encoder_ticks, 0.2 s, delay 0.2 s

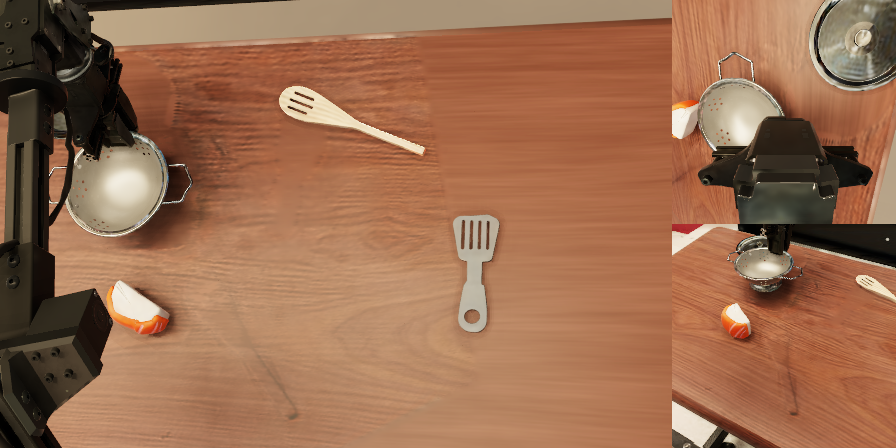R joints 12 43 -34 5 96 -79, 399 93 56, -25 1 -97, 97 -1 -25, 8. Camera 150 -249 724, 23 20 -95, 3 -98 -20
2186,2535,1663,2111,3144,1151,8

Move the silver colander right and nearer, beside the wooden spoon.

2024,2373,1909,2070,3068,1007,0
